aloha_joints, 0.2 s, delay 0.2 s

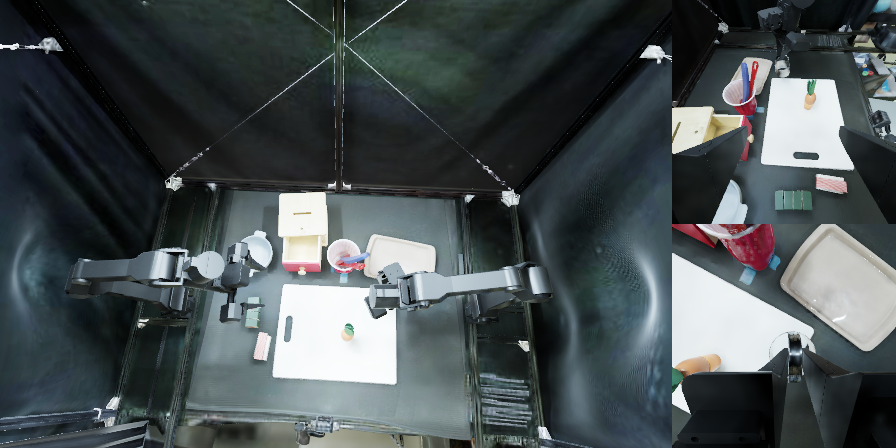R joints 3 83 66 -65 15 66, 26 -180 139, 25 17 -95, 44 -89 -4, 10. L joints 1 58 69 -51 0 0, 2 162 295, 1 -77 -64, -100 -1 0, 85. Camera -228 -34 1250, 39 1 -92, 2 -100 -1
[0.011, 1.019, 1.204, -0.882, -0.004, -0.006, 0.99, 0.058, 1.443, 1.156, -1.126, 0.263, 1.160, 0.11]

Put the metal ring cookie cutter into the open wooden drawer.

[0.011, 1.018, 1.205, -0.882, -0.004, -0.006, 0.99, 0.043, 1.493, 1.259, -1.137, 0.238, 1.069, 0.00]
